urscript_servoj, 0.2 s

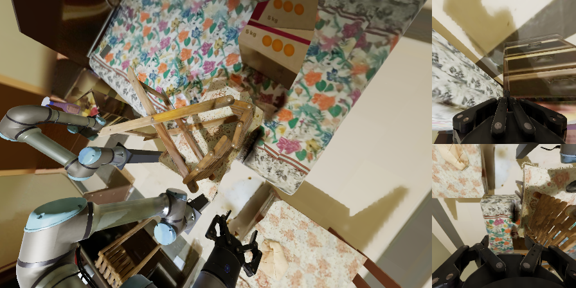R joints 23 -114 104 -92 -64 -62, 372 -584 1004, 47 2 -88, 2 100 3, 87. L joints 167 -31 117 -215 -108 21, 87 969 458, 42 51 -75, -77 63 0, 0. Camera 555 -513 1458, -6 28 -96, 54 -80 -27
servoj([0.4019, -1.9857, 1.8208, -1.6099, -1.1174, -1.0772]) # right
rq_move(1) # right
servoj([2.9178, -0.5384, 2.0468, -3.7560, -1.8829, 0.3647]) # left
rq_move(255) # left

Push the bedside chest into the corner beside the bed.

servoj([2.8936, -0.5405, 2.0322, -3.7505, -1.8694, 0.3419]) # left
